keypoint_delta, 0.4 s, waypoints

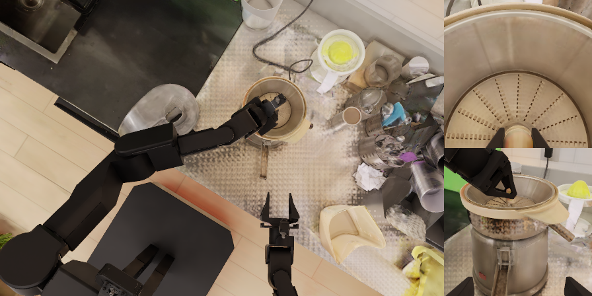R 166 1121 -46, 4 13 99, 100 0 -4, 59. L 157 1161 219, 58 72 38, 55 -1 -83, 17. Camera 1392, 0 100 9, 100 0 0

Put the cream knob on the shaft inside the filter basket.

R500500500495500500504500500 L498501502497500505502499496
